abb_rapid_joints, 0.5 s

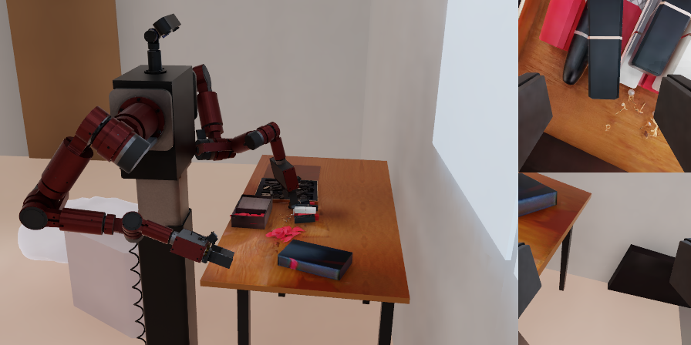R joints 53 -91 78 117 -51 -15 -154, 296 -440 126, 94 -1 -34, 10 -95 31, 78. L joints -108 -120 137 -81 22 110 -69, 434 162 63, 24 11 -97, 41 -91 0, 60. Camera 523 -1775 867, -10 93 -34, 99 11 0
T_ROB_R: MoveAbsJ [53.1,-91.4,77.9,116.9,-50.9,-15.3,-153.6], vmax, fine, tool0;
T_ROB_R: g_MoveTo 77.5;
T_ROB_L: MoveAbsJ [-107.7,-120.4,136.8,-81.1,22.2,110.4,-68.9], vmax, fine, tool0;
T_ROB_L: g_MoveTo 60.5;

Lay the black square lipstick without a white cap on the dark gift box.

T_ROB_L: MoveAbsJ [-108.2,-117.5,139.5,-81.2,18.5,109.6,-71.9], vmax, fine, tool0;
T_ROB_L: g_MoveTo 28.9;
